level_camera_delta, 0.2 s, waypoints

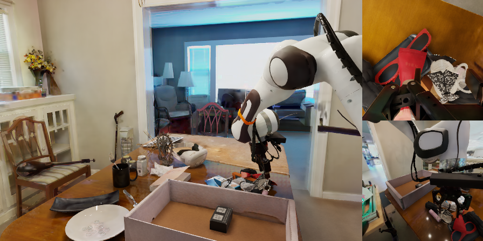R 376 448 1040, 28 96 8, 4 8 -100, 63. Camera 539, 0 19 98, 100 1 0

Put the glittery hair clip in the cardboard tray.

R499516502499500503499
